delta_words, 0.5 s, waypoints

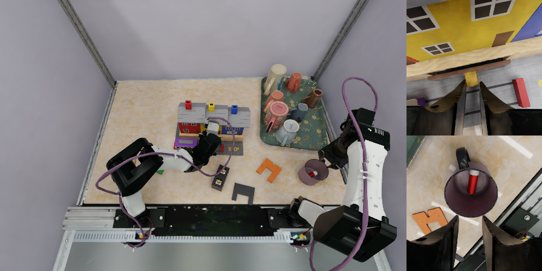R 428 702 281, 29 94 17, 50 0 -87, 28. L 6 832 437, 22 53 82, 97 0 -26, 15. Camera 863, -3 87 50, 100 3 0

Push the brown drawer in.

R right 0 tipaway 0 close 1 L up 4 away 7 tipaway 1 close 15
